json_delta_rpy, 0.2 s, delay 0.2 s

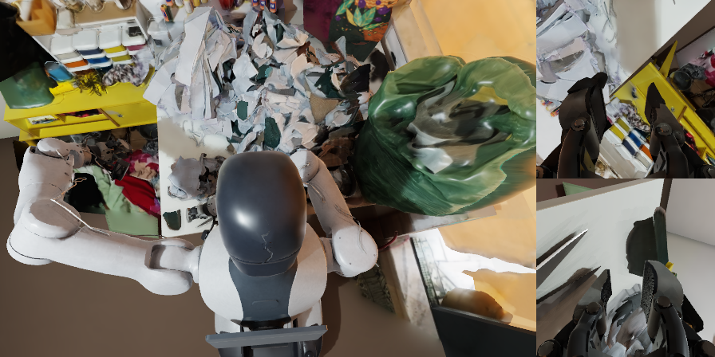R 202 299 41, -10 78 -61, -7 61 79, 30. L 423 482 250, 39 -47 -79, -51 61 -61, 33. Camera -16 -18 1176, 30 -2 -95, -7 -100 -1

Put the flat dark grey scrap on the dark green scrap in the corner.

{"right": {"position": {"x": 2.1, "y": -10.3, "z": 16.2}}}
